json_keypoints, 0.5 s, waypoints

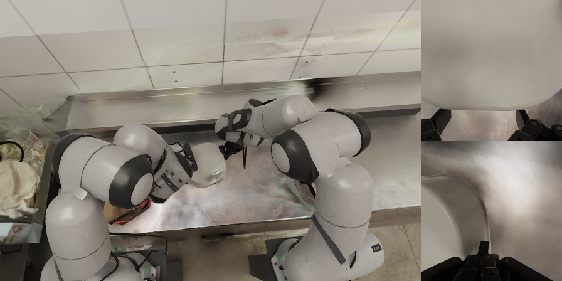R 457 -98 90, -22 31 -93, 17 -92 -35, 0. L 407 110 71, 8 -17 -98, -97 -26 -3, 85. Camera 28 1 1213, 42 -3 -91, -8 -100 -1
{"right": {"points": [482.5, -135.3, 200.9, 454.9, -89.0, 93.2, 458.3, -107.7, 86.2]}, "left": {"points": [397.3, 130.7, 188.4, 355.8, 96.3, 69.0, 457.4, 123.3, 72.2]}}

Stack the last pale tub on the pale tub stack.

{"right": {"points": [461.9, -114.1, 270.2, 430.2, -66.0, 164.5, 433.4, -84.4, 157.1]}, "left": {"points": [398.0, 91.7, 264.0, 355.0, 51.4, 146.9, 457.2, 76.2, 148.1]}}
